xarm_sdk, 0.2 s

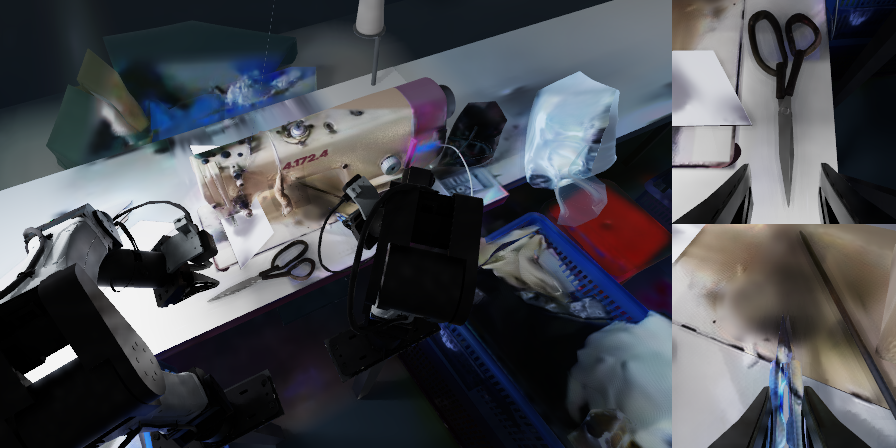R 243 -216 31, 68 32 -66, 39 -92 -4, 19. L 218 88 101, 0 -64 -77, -100 -2 2, 40. Camera -126 2 703, 47 -24 -85, -44 -90 0
right.set_servo_cartesian([243.3, -216.0, 31.5, -176.9, -48.9, 20.8])
right.set_gripper_position(168)
left.set_servo_cartesian([217.7, 88.1, 100.7, 178.8, -39.7, -88.3])
left.set_gripper_position(344)

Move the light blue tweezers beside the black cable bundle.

right.set_servo_cartesian([248.4, -215.4, 39.5, -178.4, -51.2, 23.1])
right.set_gripper_position(119)
left.set_servo_cartesian([217.5, 88.1, 100.7, 178.8, -39.8, -88.3])
left.set_gripper_position(343)
